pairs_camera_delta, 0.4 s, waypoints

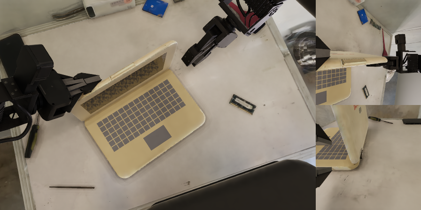R 87 -118 738, -67 60 45, 49 -11 87, 36. L -137 -47 601, 67 -28 69, 56 80 -22, 0. Camera 756, 0 -27 -96

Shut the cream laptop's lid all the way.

R: position x=+1 y=+0 z=+0 rotation rx=+0.1 ry=+0.2 rz=+0.1 grip=+1 | L: position x=+32 y=+49 z=-3 rotation rx=-2.0 ry=-2.5 rz=+1.3
